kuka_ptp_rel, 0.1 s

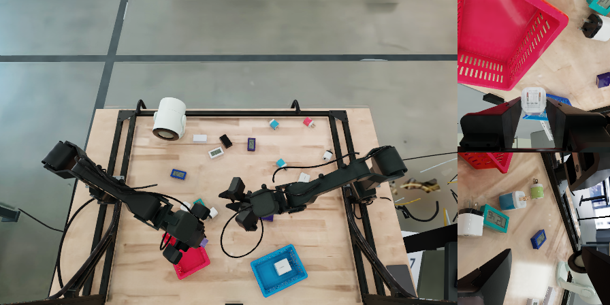R joints 15 101 60 10 23 -60, -54 29 151, 19 86 -48, 36 40 84, 54. L joints -27 89 56 -21 -2 7, -174 110 110, -24 -53 -81, 84 -53 10, 28. Camera -292 21 1027, 43 0 -91, 0 -100 0

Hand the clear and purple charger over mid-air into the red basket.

L: PTP_REL {A1 -0.22, A2 0.87, A3 1.25, A4 -1.61, A5 1.65, A6 3.47}
L: GRIP(0.0)
